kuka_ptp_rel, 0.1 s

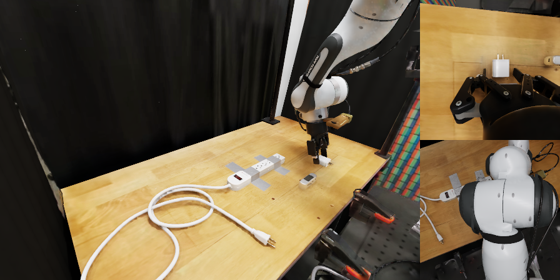R joints -11 36 -18 -120 1 136 -31, 405 -276 14, -36 -2 -93, -5 100 0, 76. Camera 146 543 460, 68 -58 -45, -64 -77 3

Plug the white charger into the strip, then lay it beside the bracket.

GRIP(76.5)
